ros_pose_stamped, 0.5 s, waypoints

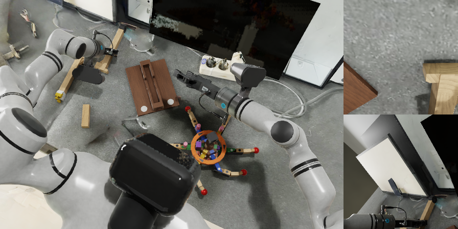R 392 127 241, 23 90 -38, 60 -44 -67, 45. L 452 464 23, 53 12 -84, -19 98 3, 20. Camera 2 -65 1013, 32 19 -93, 51 -86 0
right_pose: {position: {x: 0.3924, y: 0.1273, z: 0.2411}, orientation: {x: -0.803, y: -0.210, z: -0.272, w: 0.487}}
right_gripper: {position: 0.0454}
left_pose: {position: {x: 0.4523, y: 0.4637, z: 0.0235}, orientation: {x: -0.088, y: 0.955, z: 0.040, w: 0.280}}
left_gripper: {position: 0.0199}

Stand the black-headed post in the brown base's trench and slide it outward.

right_pose: {position: {x: 0.3924, y: 0.1273, z: 0.2410}, orientation: {x: -0.803, y: -0.211, z: -0.272, w: 0.487}}
right_gripper: {position: 0.0463}
left_pose: {position: {x: 0.4091, y: 0.4100, z: 0.0952}, orientation: {x: -0.019, y: 0.944, z: -0.008, w: 0.330}}
left_gripper: {position: 0.0000}
